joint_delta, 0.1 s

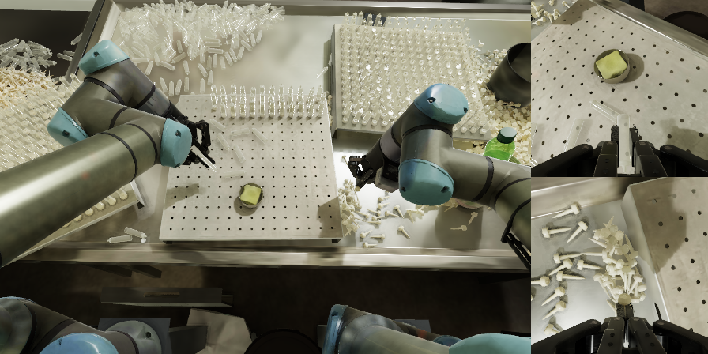R joints 74 -94 131 -125 -82 1, 399 -242 80, -1 15 -99, 29 94 14, 3. L joints 71 -82 119 -125 -122 -58, 435 149 121, -20 -48 -85, -67 70 -24, 13. Camera 86 6 767, 43 -1 -90, 1 -100 1

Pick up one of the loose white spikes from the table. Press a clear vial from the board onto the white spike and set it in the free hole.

R522507468544575717497 L370399610252636345487
